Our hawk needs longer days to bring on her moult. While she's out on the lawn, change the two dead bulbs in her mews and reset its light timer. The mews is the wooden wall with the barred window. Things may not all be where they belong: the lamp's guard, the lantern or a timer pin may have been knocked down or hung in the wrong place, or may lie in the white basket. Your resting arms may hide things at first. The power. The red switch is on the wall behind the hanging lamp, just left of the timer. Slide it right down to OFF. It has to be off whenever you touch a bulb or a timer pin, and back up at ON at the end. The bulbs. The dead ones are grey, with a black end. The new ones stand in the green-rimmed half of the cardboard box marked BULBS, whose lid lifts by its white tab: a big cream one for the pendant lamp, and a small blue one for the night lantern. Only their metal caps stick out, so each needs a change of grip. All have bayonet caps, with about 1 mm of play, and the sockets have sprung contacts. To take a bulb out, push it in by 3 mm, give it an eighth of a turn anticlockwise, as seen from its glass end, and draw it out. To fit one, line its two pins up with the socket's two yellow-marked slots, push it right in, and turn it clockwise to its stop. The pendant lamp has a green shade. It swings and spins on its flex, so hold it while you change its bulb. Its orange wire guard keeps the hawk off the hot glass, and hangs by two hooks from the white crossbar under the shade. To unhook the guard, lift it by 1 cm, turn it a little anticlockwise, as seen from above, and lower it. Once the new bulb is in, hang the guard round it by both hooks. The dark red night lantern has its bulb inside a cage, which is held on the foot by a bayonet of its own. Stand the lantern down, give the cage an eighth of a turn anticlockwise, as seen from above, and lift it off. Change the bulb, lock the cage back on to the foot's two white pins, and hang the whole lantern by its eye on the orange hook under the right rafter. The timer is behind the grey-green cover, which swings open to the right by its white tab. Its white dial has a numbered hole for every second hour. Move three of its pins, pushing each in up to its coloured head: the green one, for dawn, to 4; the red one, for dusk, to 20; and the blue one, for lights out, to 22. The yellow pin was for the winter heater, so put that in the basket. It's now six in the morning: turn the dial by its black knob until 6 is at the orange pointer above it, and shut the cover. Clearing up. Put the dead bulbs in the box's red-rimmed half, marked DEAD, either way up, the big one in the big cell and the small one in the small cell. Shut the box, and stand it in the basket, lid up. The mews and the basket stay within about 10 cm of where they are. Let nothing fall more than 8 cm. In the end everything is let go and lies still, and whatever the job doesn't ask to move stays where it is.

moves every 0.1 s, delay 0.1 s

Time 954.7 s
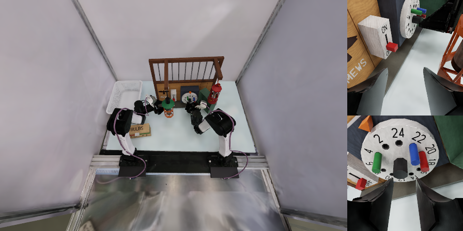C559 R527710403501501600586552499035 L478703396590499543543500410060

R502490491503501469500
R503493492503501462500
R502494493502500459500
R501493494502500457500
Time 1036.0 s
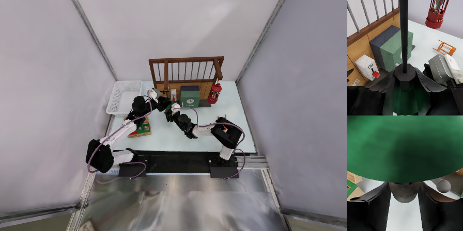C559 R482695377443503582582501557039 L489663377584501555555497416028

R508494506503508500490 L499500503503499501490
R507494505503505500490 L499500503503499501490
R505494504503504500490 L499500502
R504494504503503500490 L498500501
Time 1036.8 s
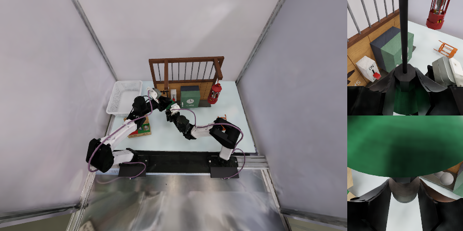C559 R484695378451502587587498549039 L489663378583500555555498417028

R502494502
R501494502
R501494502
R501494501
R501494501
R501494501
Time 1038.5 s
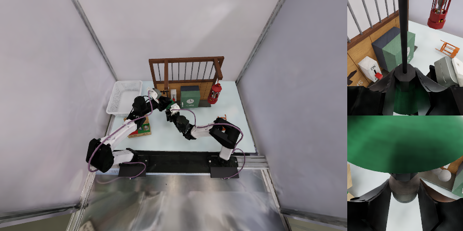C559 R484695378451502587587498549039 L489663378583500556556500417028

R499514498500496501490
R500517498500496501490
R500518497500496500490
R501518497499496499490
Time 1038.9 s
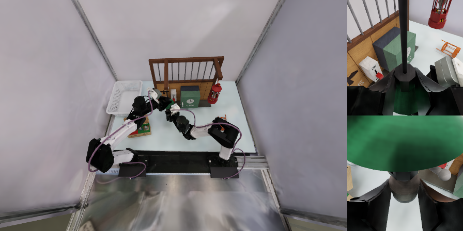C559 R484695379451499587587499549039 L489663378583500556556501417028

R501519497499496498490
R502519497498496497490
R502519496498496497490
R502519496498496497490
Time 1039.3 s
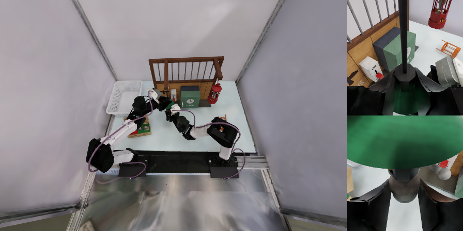C559 R484695379451498587587500549039 L489663378583500556556501417028

R502519496498496497490
R502519497498496497490
R502518498497497496490
R502518499497498495490
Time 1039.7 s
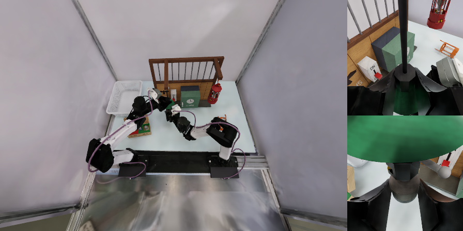C559 R483695378449496586586501551039 L489663378583500555555499417028

R502517499496499495490
R502516499496500495490
R502516499496500495490
R502516499496500495490
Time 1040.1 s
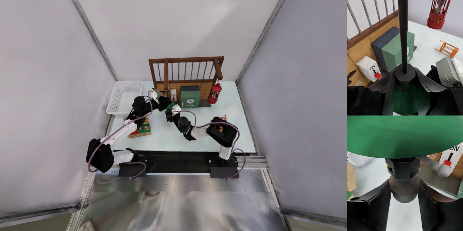C559 R483695378448495585585501553039 L489663378583500555555499417028

R502516499496500495490
R502516499497500495490
R502516499497500495490
R502515499497501495490
R502515499497500495490
R502514499497500495490
R502513499497501495490
R502513499497501495490
R502513499497501495490
R502513499497500495490
R502513499497501495490
R502513499497500495490
R502513499497501495490
R502513499497501495490
R502513499497501495490
R502513499497500495490
R502510499497501495490
R502506499497500495490
R502502499497501495490
R502499499497501495490
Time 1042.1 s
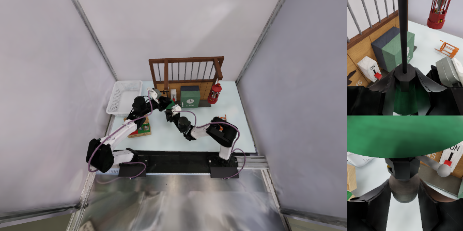C559 R483695378447495585585502553039 L489663378583500555555499417028

R502495500498501496490
R501492500498501496490
R501492500
R500492501
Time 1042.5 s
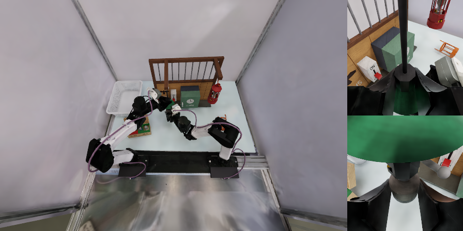C559 R484695378447499585585500553039 L489663378583500555555499417028

R500492501500505499490
R501491502501510500490
R501491502501514500490
R503492503501518501490
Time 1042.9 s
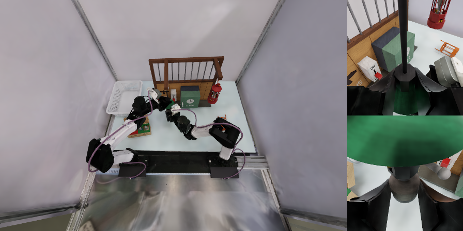C559 R484695378449501586586499551039 L489663378583500555555500417028

R504492505501520501490
R504492504501521501490
R504491503501516501490
R504491503501512501490
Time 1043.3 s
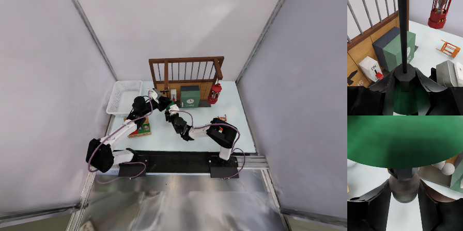C559 R485697378462503592592497538039 L489663378583500556556501417028

R500477503504507506490
R493462502507503512490 L503500497497502498490
R489466501507501512490 L503500496496502497490
R488469500507500512490 L503500496496502497490
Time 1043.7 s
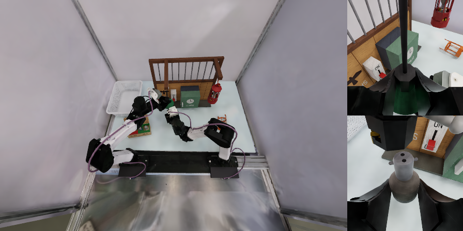C559 R488703379470509595595491531039 L488663379582500557557504418028

R488472501507500512490 L502500497496502497490
R488476501507500512490 L502500497497501498490
R488478501506499511490 L502500498497501498490
R489481501506499510490 L502500498
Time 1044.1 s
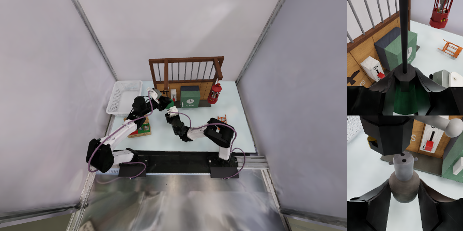C559 R488702379471507595595493529039 L489663378582500557557502418028

R489484500505498509490
R489486499505498509490
R489487499504498507490
R490487498504498507490
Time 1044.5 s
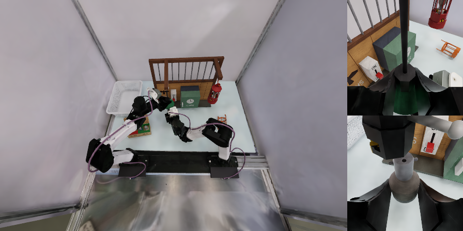C559 R487702379471505596596495529039 L489663378583500556556500417028

R491487498503498506490
R491488498503497505490
R491488498503497505490
R491488498503497505490
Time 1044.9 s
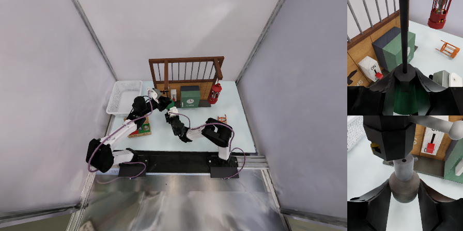C559 R487702379472504596596496529039 L489663378583500556556500417028

R491488498503497505490
R492488499503498504490
R494489500502498504490
R495489500502499504490
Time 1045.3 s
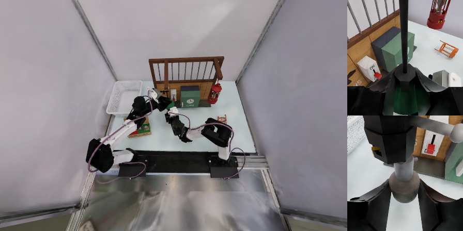C559 R487702379471503596596497529039 L489663378583500555555499417028

R495490500502499503490
R496490500502499503490
R496491500502499503490
R496491501502499503490
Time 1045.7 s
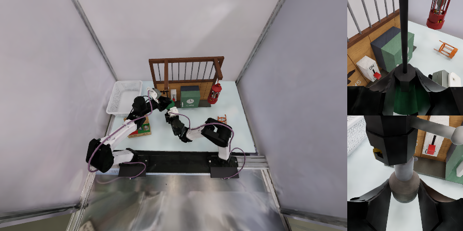C559 R487701379471502596596497529039 L489663378583500555555498417028

R497492501
R498494501
R498495501
R499497500
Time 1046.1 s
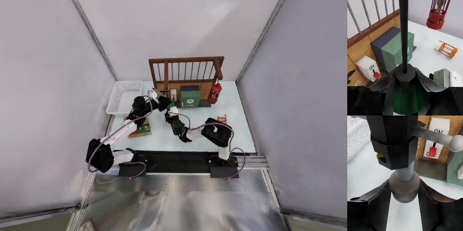C559 R486700379470500595595499530039 L489663378583500555555498417028

hold
hold
hold
hold
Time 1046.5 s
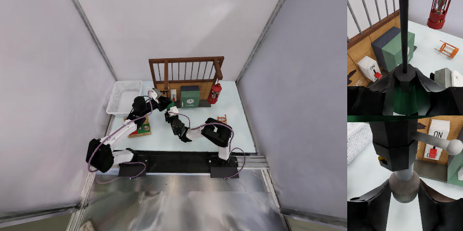C559 R486699379470500595595500530039 L489663378583500556556499417028

hold
hold
R501509498 L500500500500500500537
R502518496 L500500500500500500537
R507520483 L500500500500500500536
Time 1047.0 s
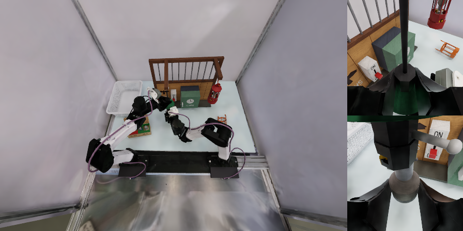C559 R485699379470499595595500530039 L489663378583500556556500417045

R512520471
R517513457498499498490 L490501491
R519501453498498499490 L478501483
R518480452499495501490 L469503475499502501500
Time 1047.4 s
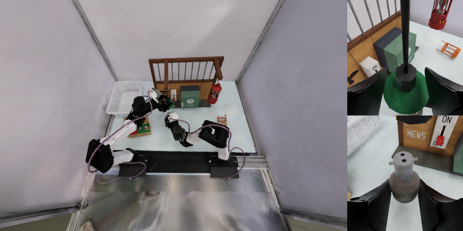C559 R485705370465501594594498535039 L488662377583499556556501417065

R515466452499491504490 L464508472497502503500
R512463449498487503490 L472515471494506509481
R509468446497483499490 L481522469490510514481
R507488462496487496490 L491527465486516522486
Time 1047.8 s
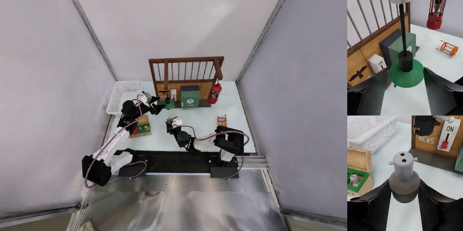C559 R486691354455496589589503545039 L477657369583497556556505417054

R506506479496492493490 L498524463484520528500
R506524494496497491490 L501518459484524532500
R506531499496499490490 L502523456482525535500
R507527500496500492490 L502534452479526538500
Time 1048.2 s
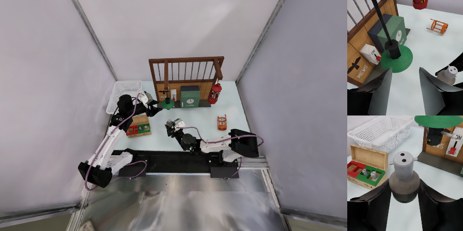C559 R486684346447496584584504554039 L476656362588519543542512410046

R506524500496500494490 L502538446477527539500
R506520500497500495490 L501538448479524536500
R504513501498500497490 L500537454482520533500
R502505502 L505540466486513524500
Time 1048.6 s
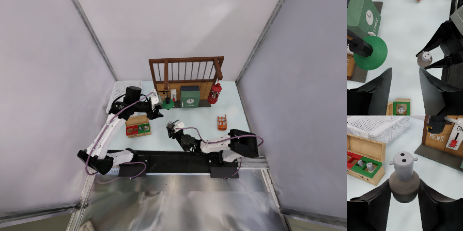C559 R487690345446501584584501554039 L480660351584551517515509402046

R501499503 L512541478489507517500
R501497503 L508531489493502510500
R501497502 L504524495494500507500
R500497501 L501516501495498504500
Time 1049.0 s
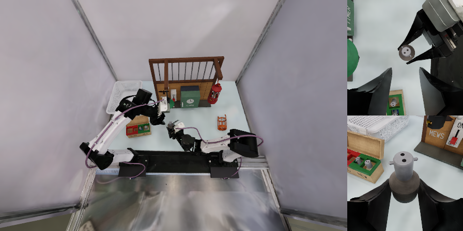C559 R488691346446503584584501554039 L483667343576564505503504400046

R500497500 L502511502496498502500
R500497500 L502511501495499502500
R500497500 L502511500495499502500
R500497500 L502510500495499502500
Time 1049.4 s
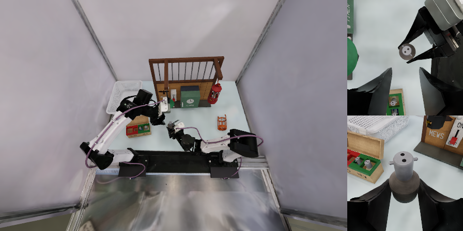C559 R488691346446503584584501554039 L483668344576565506504504400046

R500497500 L501508499496500502500
R500497500 L501503499
R500497500
R500497500
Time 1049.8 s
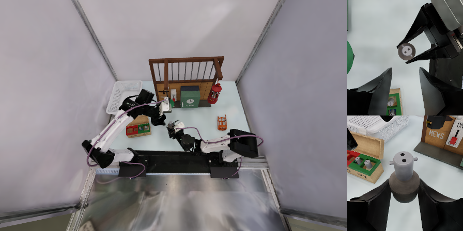C559 R488691346446503584584501554039 L483671344574567504505500400046

R499497500 L500499498
R499497500 L500499498
R499497500
R499497500
R499497500
R499498500 L506504499
R499498500 L512509499499500500500
R500498500 L512509499
L513512503
L512511507
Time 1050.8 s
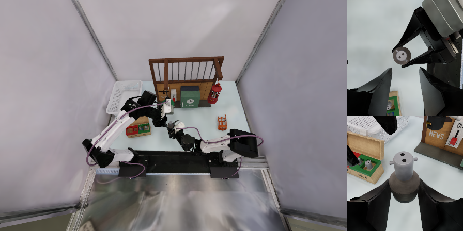C559 R488691346446502584584501554039 L486673342574567501503498400046

L512511507
L509508507
L508507508
L508506508
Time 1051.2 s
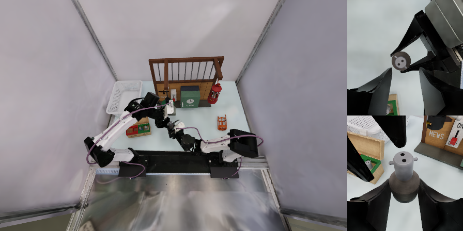C559 R488691346446502584584501554039 L488675342574568501503498400046

L509508507
L509509506
L509508506
L506505506
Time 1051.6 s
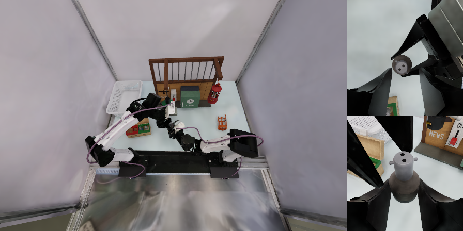C559 R488691346446502584584501554039 L490677342574567501503498400046

L504503506
L503503506
L502502506
L502503505501499500460
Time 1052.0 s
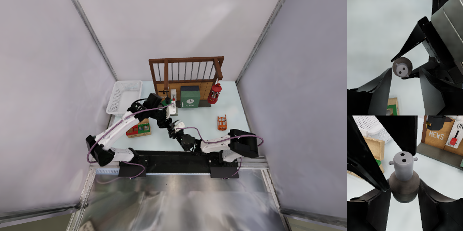C559 R488691346446502584584501554039 L491677343574567501504498400046

L502502504501499500460
L501502503500499500465
L501501501499500500481
L501501501499500500481
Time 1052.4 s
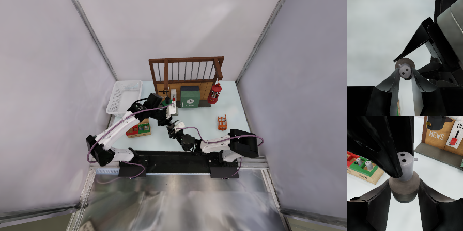C559 R488691346446502584584501554039 L491678343574567503505499400019

L501501501499500500481
hold
hold
hold
hold
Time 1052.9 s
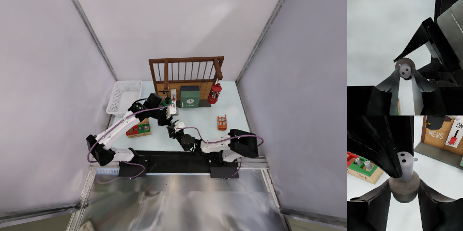C559 R488691346446502584584501554039 L492678344574567503504499400019

hold
R499499499
R499499499
R499499499
R499498499
R498499499
R498498499
R499499500
R499498500
R499498500501500500524
R498498499501500500524
R499498500500500500523
R500503501 L499497499
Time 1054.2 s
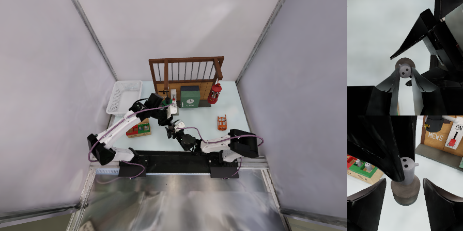C559 R488690346446500584584502554061 L492679344573568502505497400019

R501505501 L498494498
R501506500 L498494498503501499490
R500505500 L498494498503500499490
R501505500 L498495499
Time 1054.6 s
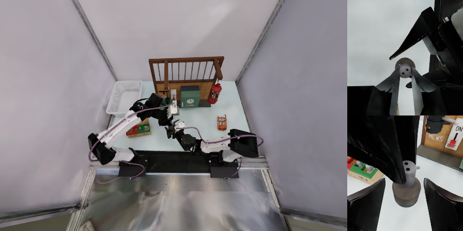C559 R488690346446501584584501554062 L492679344573568501505497400019

R501503500 L498496499
R508502490
R514501480 L499502501
R519500474 L485506503500495501490
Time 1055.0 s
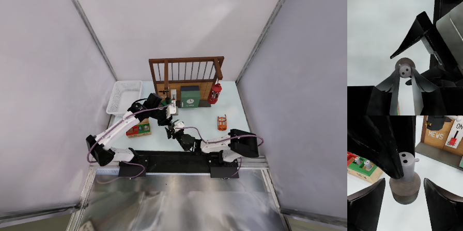C559 R488690345446502584584500554062 L492677343574567503505499400019

R523505474 L470509505500490501490
R526512480499503498500 L457511506500485501490
R522515489499504496500 L464508507500487501490
R517515495500504496500 L464509507500486501490
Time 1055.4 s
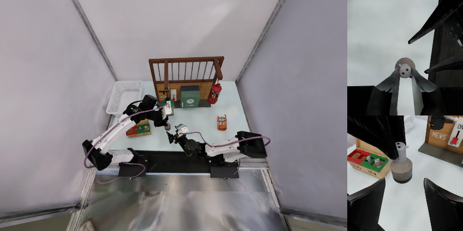C559 R491687336444500583583504556062 L484679344574566509513499401019

R513514500500504496500 L463513507499486502490
R510515501500503496500 L454519508498483503490
R509515500500502496500 L464514506498487502490
R509515500500502496500 L464512505499488502490
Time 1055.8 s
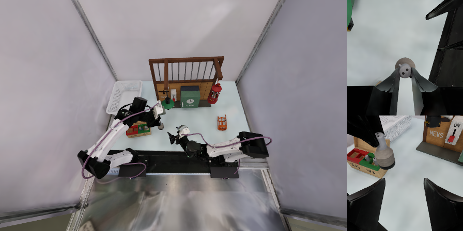C559 R492687336445500584584504555062 L472680346572566521528500404019

R507513500500501497500 L463514504499488502490
R504507500 L455517505498485502490
L465514501498489501490
L467512500498491500490
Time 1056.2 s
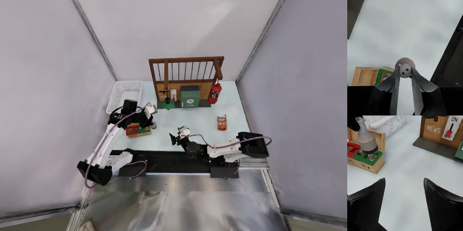C559 R495690336446502584584501554062 L460682348567566534544501410019

L467513500497491500490
L459516502497488500490
L468513500497491500490
L470513498497492499490
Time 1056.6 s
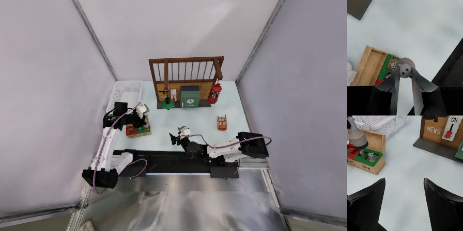C559 R495690336446501584584502554062 L447684350560567544557502418019

L469513498498492499490
L461515500498489498490
L470513499498492499490
L472512499498494498490
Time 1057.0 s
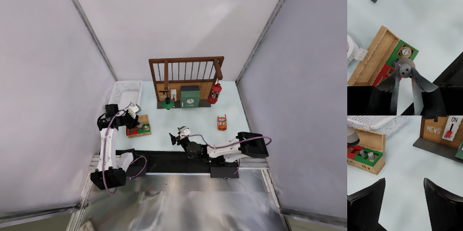C559 R495690336446501584584502554062 L435687351553567552569503427019

L472513499498494498490
L463514501497490497490
L471513501497491497490
L475515501497493496490
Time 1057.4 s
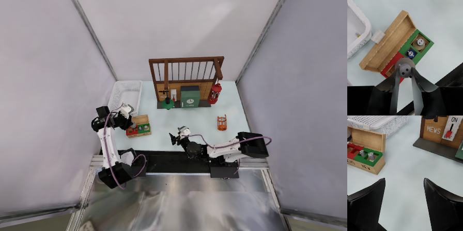C559 R495690336446501584584502554062 L423688352545567559577504437019

L479515500499495496490
L477514501500494496490
L478514501499494497490
L488511502500497497490
